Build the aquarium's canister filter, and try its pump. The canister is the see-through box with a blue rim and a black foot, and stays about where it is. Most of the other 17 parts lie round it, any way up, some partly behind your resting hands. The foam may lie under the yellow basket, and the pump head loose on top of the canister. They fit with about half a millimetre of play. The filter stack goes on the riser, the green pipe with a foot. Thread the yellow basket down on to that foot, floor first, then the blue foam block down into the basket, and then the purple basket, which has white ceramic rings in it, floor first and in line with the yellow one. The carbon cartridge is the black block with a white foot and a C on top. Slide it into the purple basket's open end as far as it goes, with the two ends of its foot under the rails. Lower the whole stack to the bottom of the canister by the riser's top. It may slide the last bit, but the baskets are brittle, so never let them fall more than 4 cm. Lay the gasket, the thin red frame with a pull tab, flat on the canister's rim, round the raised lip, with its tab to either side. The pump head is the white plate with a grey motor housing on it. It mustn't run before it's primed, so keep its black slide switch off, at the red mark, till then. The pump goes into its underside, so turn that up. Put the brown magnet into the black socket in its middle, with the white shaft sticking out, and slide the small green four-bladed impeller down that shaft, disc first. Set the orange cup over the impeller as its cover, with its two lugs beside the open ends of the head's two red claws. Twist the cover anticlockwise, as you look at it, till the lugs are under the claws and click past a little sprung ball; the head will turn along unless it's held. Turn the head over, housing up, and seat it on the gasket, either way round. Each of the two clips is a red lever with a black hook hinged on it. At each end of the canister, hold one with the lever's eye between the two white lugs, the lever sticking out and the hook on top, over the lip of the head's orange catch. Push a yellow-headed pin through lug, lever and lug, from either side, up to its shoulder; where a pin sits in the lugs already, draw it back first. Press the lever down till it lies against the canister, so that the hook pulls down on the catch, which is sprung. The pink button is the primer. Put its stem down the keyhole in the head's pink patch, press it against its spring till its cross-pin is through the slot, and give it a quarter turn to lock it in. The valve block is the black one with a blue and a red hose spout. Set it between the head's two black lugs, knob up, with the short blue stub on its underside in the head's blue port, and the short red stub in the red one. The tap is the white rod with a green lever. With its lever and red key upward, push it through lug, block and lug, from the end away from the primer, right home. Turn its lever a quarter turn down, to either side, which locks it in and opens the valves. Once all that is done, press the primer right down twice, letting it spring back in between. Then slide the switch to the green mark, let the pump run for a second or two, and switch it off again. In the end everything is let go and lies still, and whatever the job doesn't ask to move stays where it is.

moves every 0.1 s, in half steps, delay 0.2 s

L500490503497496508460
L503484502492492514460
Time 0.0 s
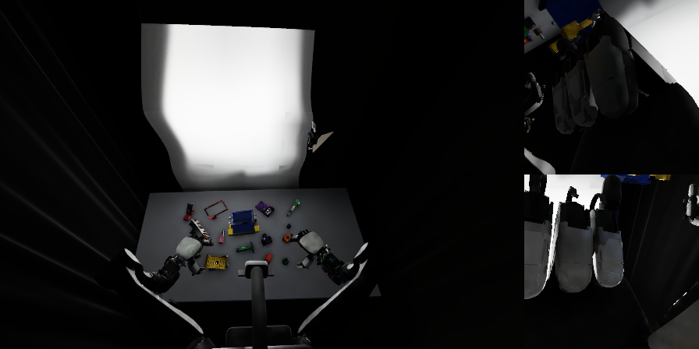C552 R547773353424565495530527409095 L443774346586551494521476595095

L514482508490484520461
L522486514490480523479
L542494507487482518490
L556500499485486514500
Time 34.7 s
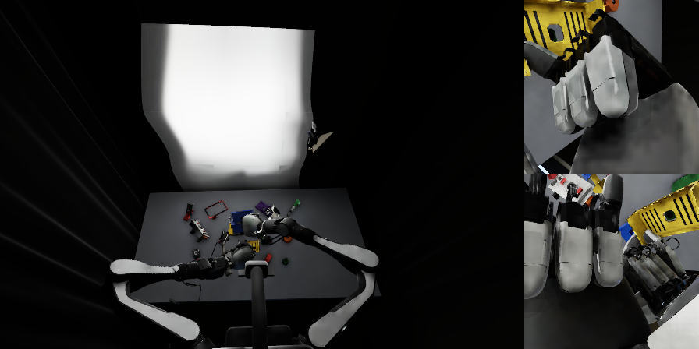C552 R505753376519596523597484484090 L479772353491597523599506514002

L497504500
L493508502499498502500
L492508504
L496512502
L498516503
L498516503503500500500
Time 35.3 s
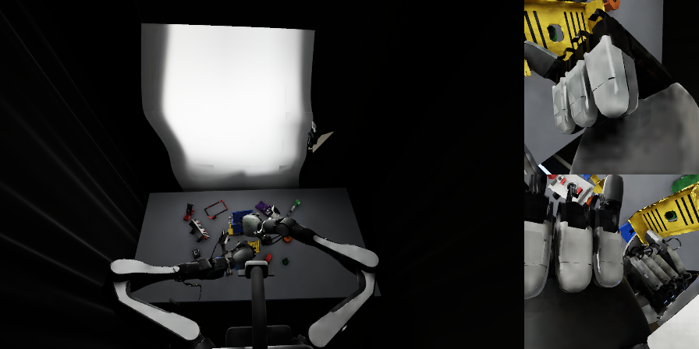C552 R505753376519596523597484484090 L479772352491597522599506514002

L496514499
L494514495
L494514495495500504500
L494514495495500504500
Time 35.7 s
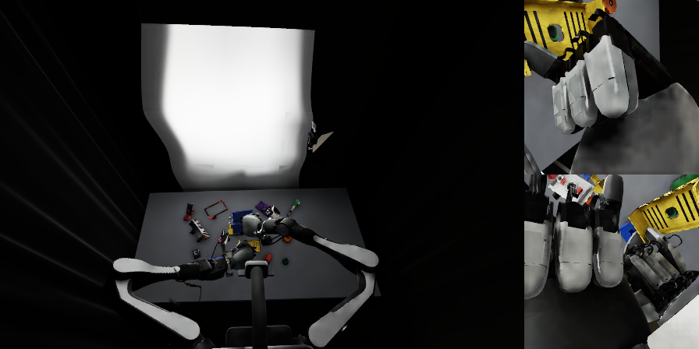C552 R505753376519596523597484484090 L480773353493596526599504514002

L494514495495500504500
L494514495495500504500
L494512495495500504500
L494512495
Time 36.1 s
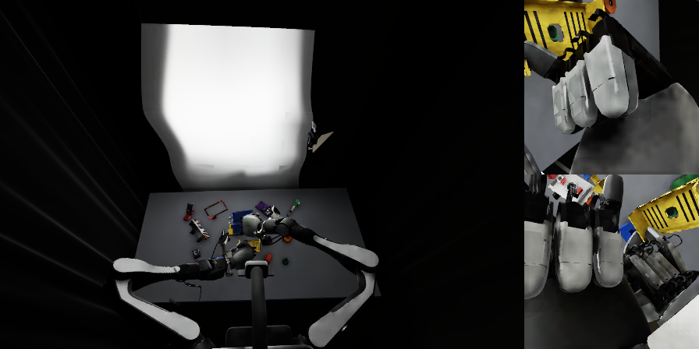C552 R505753376519596523597484484090 L480773353493596526599503514002

L494510495
L495510496
L496510495
L496510495
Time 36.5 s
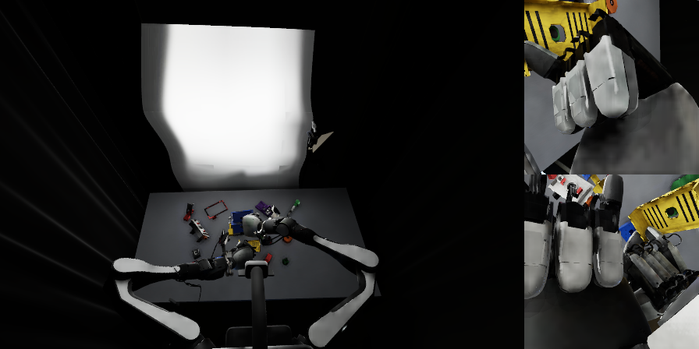C552 R505753376519596523597484484090 L480773354493596526599504513002

L495510494
L495510494
L495510494
L496508495
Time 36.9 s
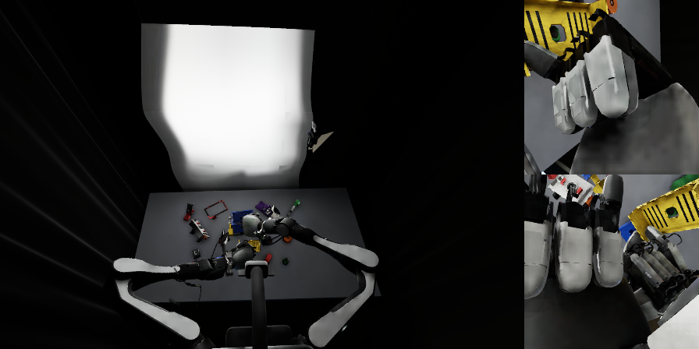C552 R505753376519596523597484484090 L480773354493596526599504513002

L496508495
L496508495
L496506495
L496506495
L496506495
L496506495
L496506495
L496506495
L498506496
L500498497
L501490498498500499500
L501484498
L500476500
L502476504
L503480510507500498500
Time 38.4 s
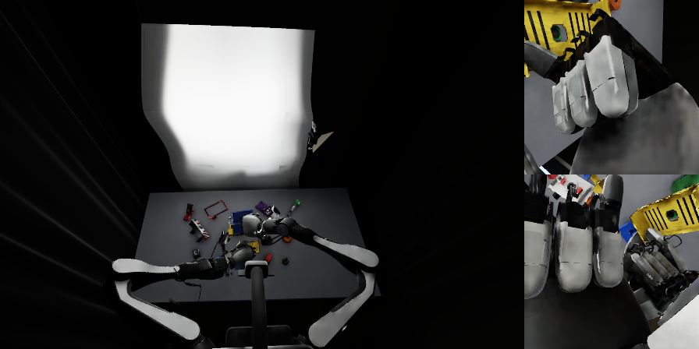C552 R505753376519596523597484484090 L479773352491597522599506514002

L506482509508500496500
L506480509508500496500
L508480509506500495500
L508480509506500495500
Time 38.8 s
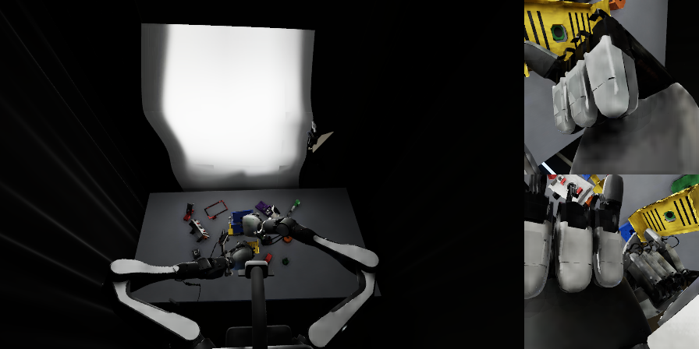C552 R505753376519596523597484484090 L478774352489597521599508514002

L504484508507500498500
L501490506
hold
hold
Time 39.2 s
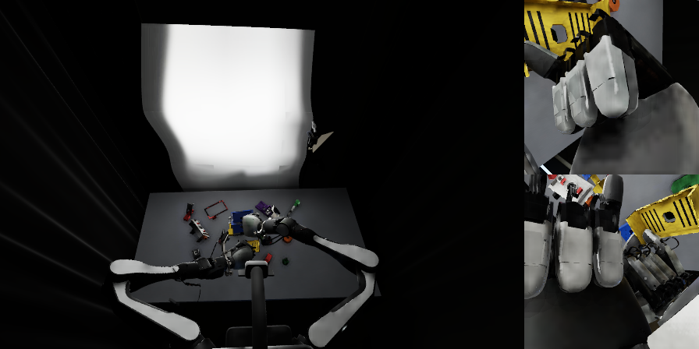C552 R505753376519596523597484484090 L479771353491597524599506514002

hold
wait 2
L500500500498500503500
L500502500495498506500
L501506498494498508500
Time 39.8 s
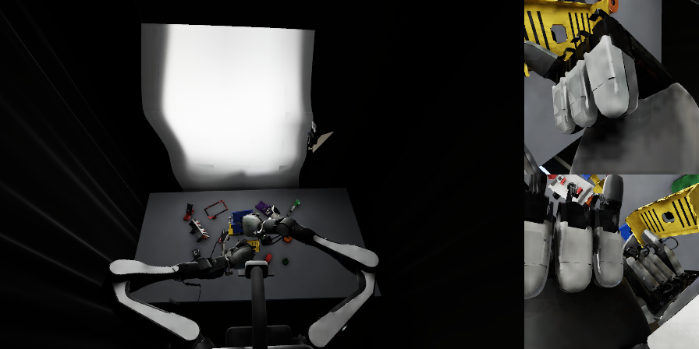C552 R505753376519596523597484484090 L479771353490597524599507514002

L502512494488498506500
L503510492490498503500
L504506495
L504504495
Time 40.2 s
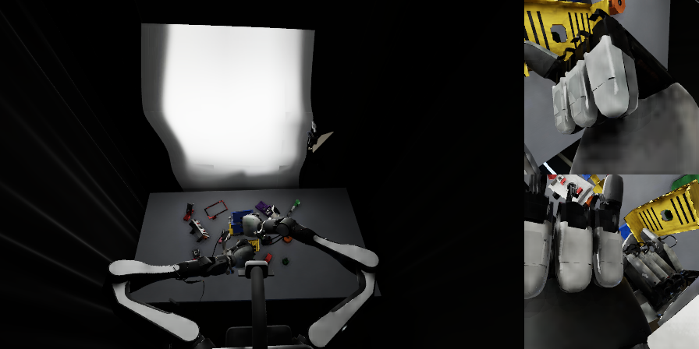C552 R505753376519596523597484484090 L479771353486597522598511514002

L504502498
L504502498
L504502498
L504502498
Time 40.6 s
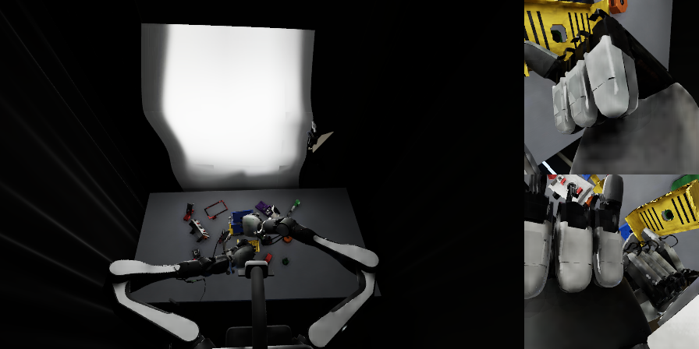C552 R505753376519596523597484484090 L479772353486597521598511515002

hold
hold
hold
hold
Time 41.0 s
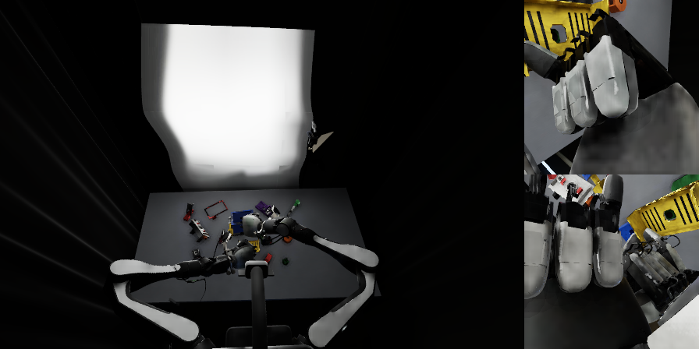C552 R505753376519596523597484484090 L479772353486597520598511515002

L497504500
L493508500
L494510501
L498512503
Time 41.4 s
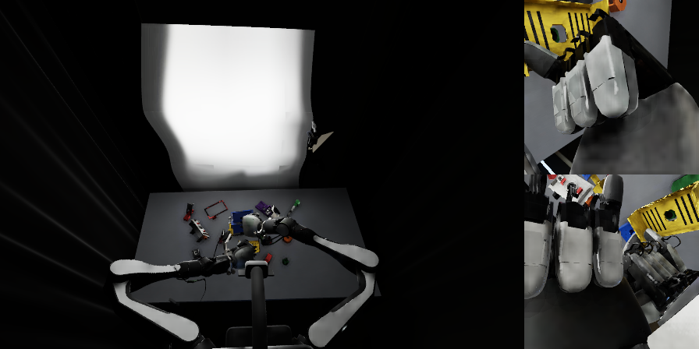C552 R505753376519596523597484484090 L479772353486597519598511515002

L500516503502500504500
L500514500
L499514492493496500500
L497512490493498500500
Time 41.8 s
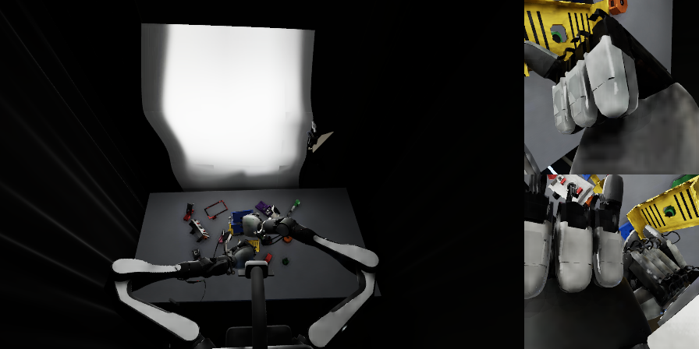C552 R505753376519596523597484484090 L479773354485596524598511515002

L497512490494500501500
L496512492
L496512492
L496512492
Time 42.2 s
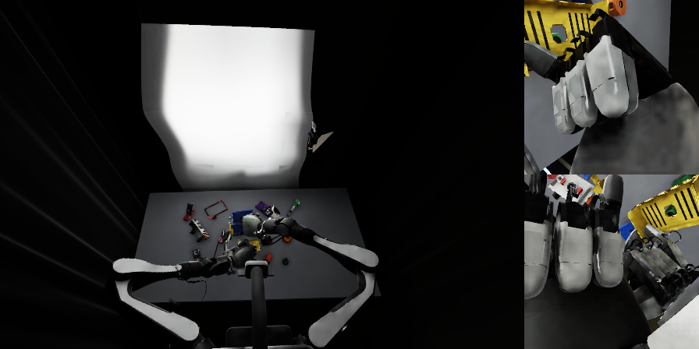C552 R505753376519596523597484484090 L479773354486596523598510515002

L498510493
L498508493
L499508494
L499508494
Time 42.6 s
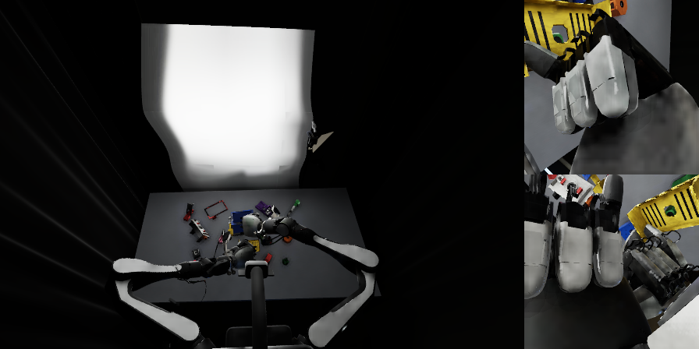C552 R505753376519596523597484484090 L479773354486596523598511516002

L499508494
L499508494
L500508493
L499508494
L499508494
L500508493
L500508493
L501498496497500500500
L503490500500500497500
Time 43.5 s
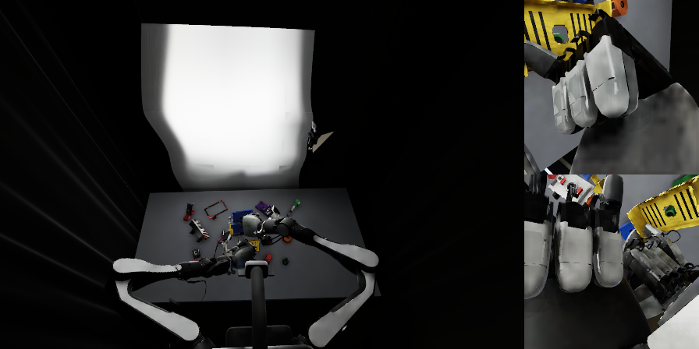C552 R505753376519596523597484484090 L479773354486596523598511516002

L503482500
L502474501
L500476503
L500482507
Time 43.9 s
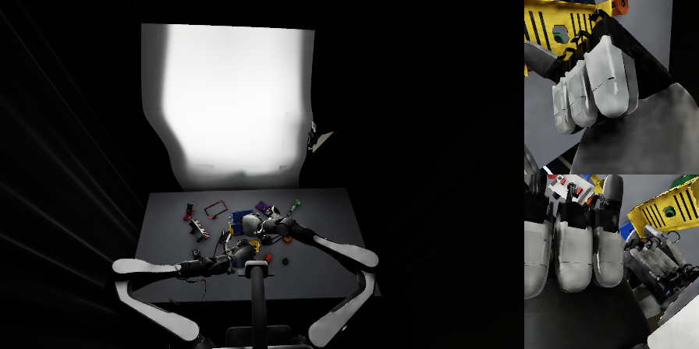C552 R505753376519596523597484484090 L479773354486597521598511515002

L500486510
L500486510507500498500
L501486508
L502484511507500500500
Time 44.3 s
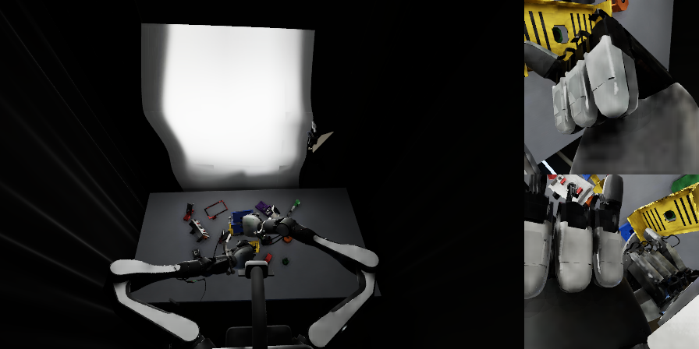C552 R505753376519596523597484484090 L479773353486597519598511515002

L500490507
hold
hold
hold
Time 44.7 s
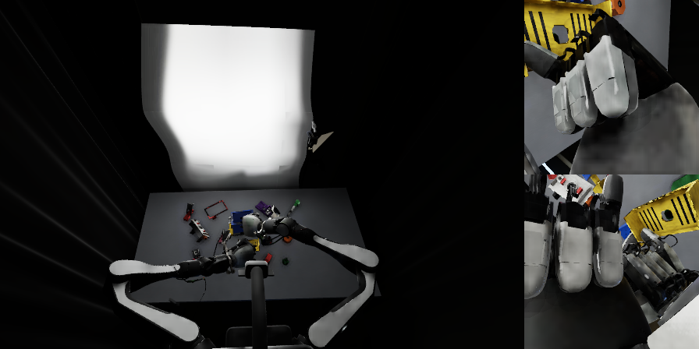C552 R505753376519596523597484484090 L479771354486597521598511516002

hold
hold
L498504499498498499500
L496508495
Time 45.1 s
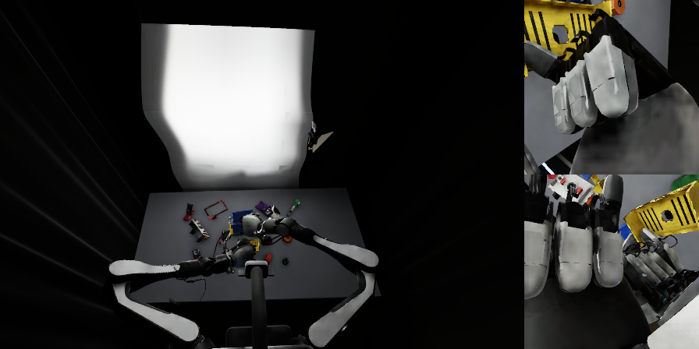C552 R505753376519596523597484484090 L479771354486597522598511515002

L496510492498496496500
L496510489499494494500
L496504495
L500506500
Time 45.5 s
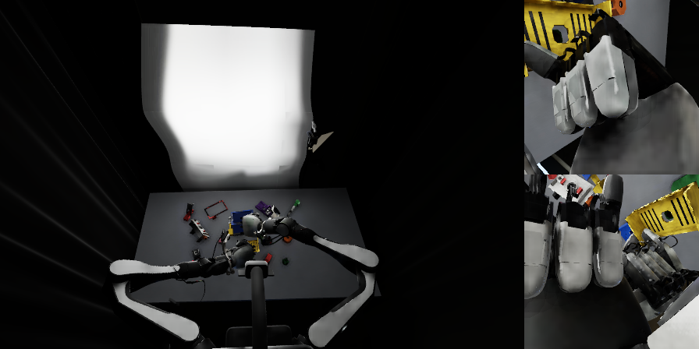C552 R505753376519596523597484484090 L478772352488597520598508519002

L500512503
L500510503
L502506501
hold
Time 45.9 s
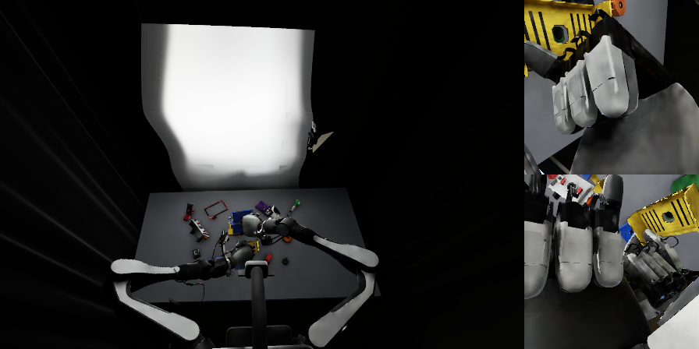C552 R505753376519596523597484484090 L478773352489597520598508519002

hold
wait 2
L502504501
L502504501
L500506500
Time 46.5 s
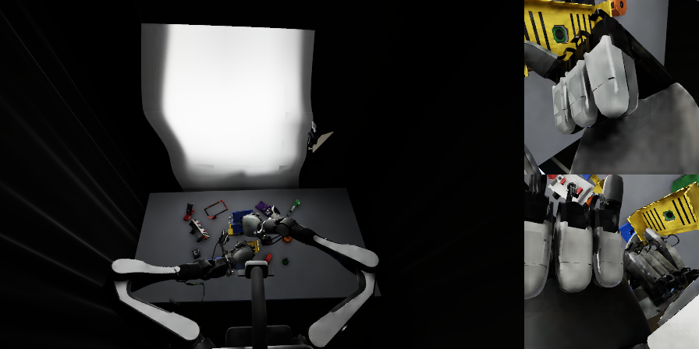C552 R505753376519596523597484484090 L478774352489597520598508519002

L500506500
L500506500
L500506500
L500508500
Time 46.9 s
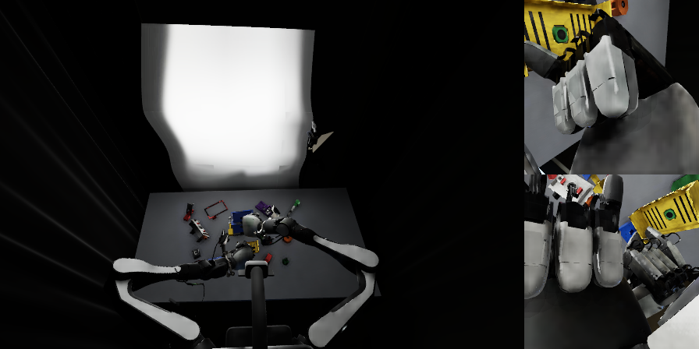C552 R505753376519596523597484484090 L478775352489597520598508519002

L500506500
hold
hold
hold
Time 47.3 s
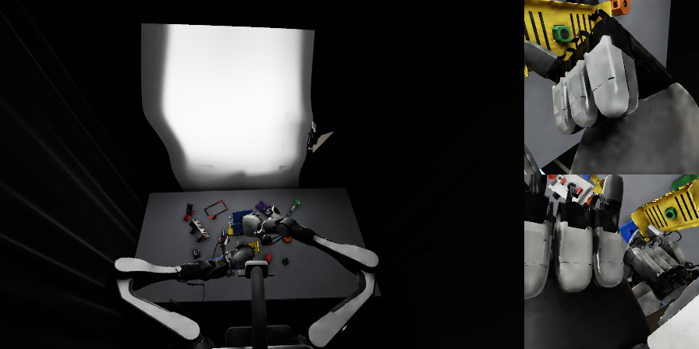C552 R505753376519596523597484484090 L478776352489597520598508519002

L500512500
L500524500
L501542498
L503550500500500503500
L503538500
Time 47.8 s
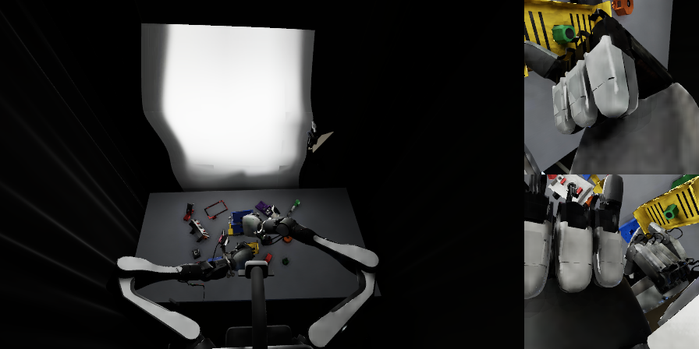C552 R505753376519596523597484484090 L478779352489597520598508519002

L506532499
L503528500
L503528500
L503524500500500503500
